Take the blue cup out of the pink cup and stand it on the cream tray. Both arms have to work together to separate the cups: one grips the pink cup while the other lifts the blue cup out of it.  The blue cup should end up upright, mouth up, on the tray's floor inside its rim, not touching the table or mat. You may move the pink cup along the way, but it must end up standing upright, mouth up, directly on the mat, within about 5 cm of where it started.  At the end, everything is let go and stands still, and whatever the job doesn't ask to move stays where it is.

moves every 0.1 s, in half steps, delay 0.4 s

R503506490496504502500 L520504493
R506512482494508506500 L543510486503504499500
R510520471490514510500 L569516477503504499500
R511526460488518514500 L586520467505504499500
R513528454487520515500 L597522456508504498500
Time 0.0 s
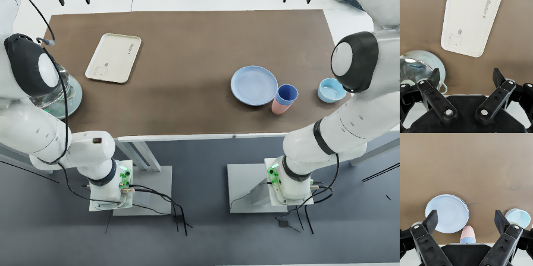C567 R592653453498600499600502495088e599594334 L387645443501600499600499507088e396593325

R508520463489516512500 L573514457508502498500
R505518459489516512500 L573512454508500498500
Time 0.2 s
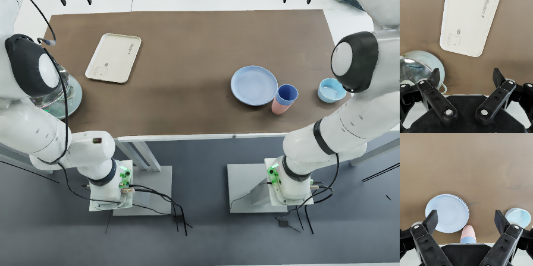C567 R593654452497600498600503493088e599594334 L390645443501600498600499504088e397593325

R504518454489518515500 L574514452508500498500
R507522448488520516500 L586518450509500496500
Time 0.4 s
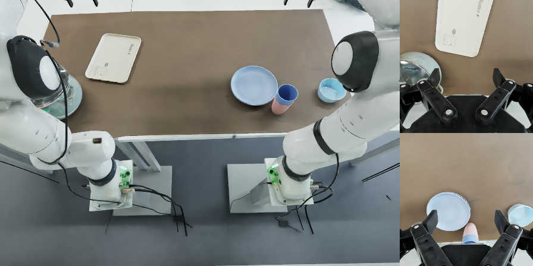C567 R594656451495600495599505489088e599594334 L395647442501600499600499503088e397593324

R507516456490514513500 L569516457506500497500
R506514453490516513500 L572516456506500497500
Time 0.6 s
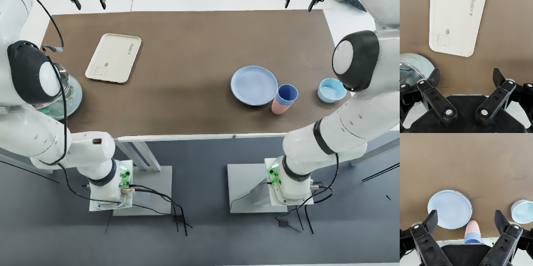C567 R595658449492599492599506485088e600594334 L401648441501600500600499501088e398593321

R504514449490516513500 L574516455506500497500
R504516445488520516500 L586518455509500496500
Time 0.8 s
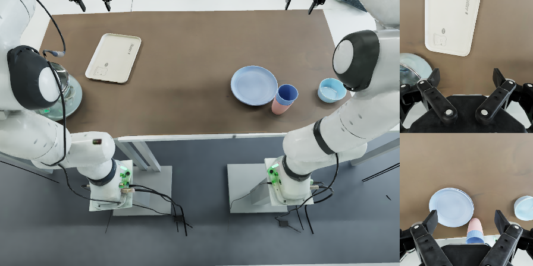C567 R595659447490599490598508481088e600594334 L406649439502600501600498499088e399592318

R503512451490516513500 L567514460508500498500
R505512452490516513500 L569514457508500498500
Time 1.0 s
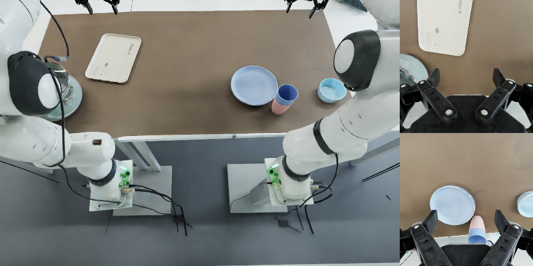C567 R596661445487598488597510477088e601594334 L412650437502600502600498498088e400592316

R504514449490518513500 L572514456508500498500
R503516446488520516500 L583518453509500496500
